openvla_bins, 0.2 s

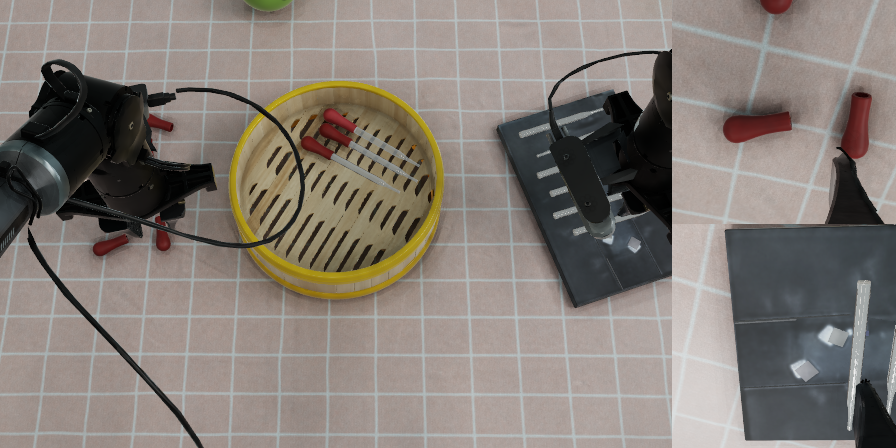R 281 -27 847, 4 35 93, -31 -89 35, 19. L -182 -5 868, 2 36 93, 98 -20 5, 28. Camera 865, -2 -35 -94

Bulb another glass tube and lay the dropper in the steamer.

128 129 128 128 128 128 49 128 128 128 128 128 128 74
